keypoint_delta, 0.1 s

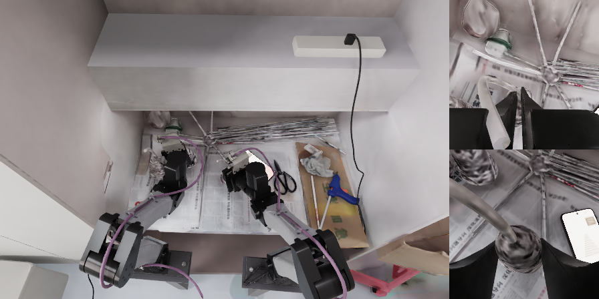R 29 863 433, -52 40 75, 82 0 57, 50. L -148 820 512, -11 21 97, 97 -19 15, 4. Camera 977, 1 85 53, 100 -1 0

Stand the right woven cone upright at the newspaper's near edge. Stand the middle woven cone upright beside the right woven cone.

R547511478507507491431507451 L499491457527496500535495506
